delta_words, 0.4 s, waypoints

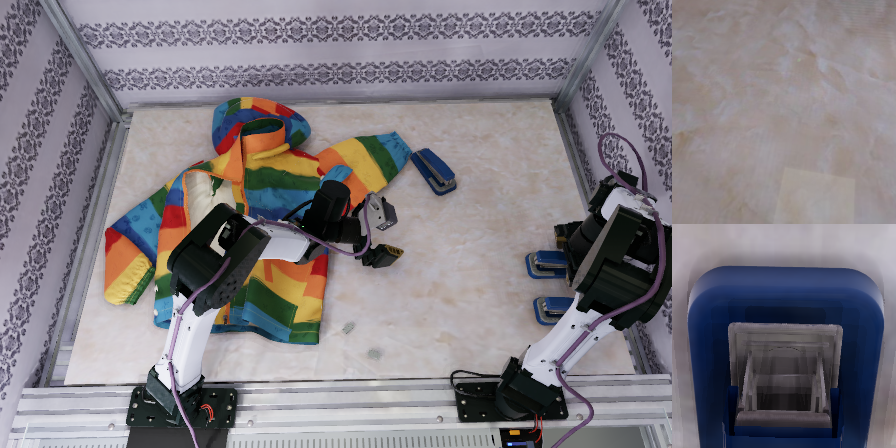R 477 935 433, 0 100 0, 2 0 -100, 73. L 110 901 486, 91 39 13, 15 -1 -99, 85. Camera 953, -1 87 49, 100 1 0

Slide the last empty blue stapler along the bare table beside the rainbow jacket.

R left 1 up 14 near 2 tipaway 0 open 1 L right 0 open 1
